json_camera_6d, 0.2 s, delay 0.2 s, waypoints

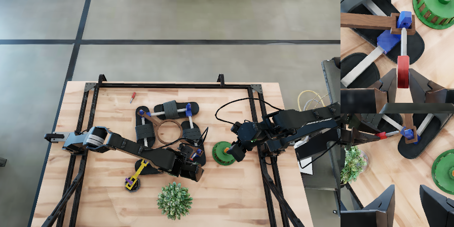R 239 145 857, -50 48 72, 60 -41 69, 25. L 80 214 948, 42 11 90, 78 45 -42, 12. Camera 1054, 0 -43 -90
{"right": {"position": [0.239, 0.145, 0.857], "rotation": [-0.625, -0.776, 0.086, 0.602, -0.409, 0.686], "gripper": 0.025}, "left": {"position": [0.080, 0.214, 0.948], "rotation": [0.455, -0.884, -0.102, 0.785, 0.453, -0.424], "gripper": 0.012}}

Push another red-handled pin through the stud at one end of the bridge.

{"right": {"position": [0.239, 0.145, 0.857], "rotation": [-0.625, -0.775, 0.090, 0.604, -0.408, 0.684], "gripper": 0.026}, "left": {"position": [0.086, 0.222, 0.959], "rotation": [0.413, -0.906, -0.092, 0.806, 0.411, -0.426], "gripper": 0.000}}
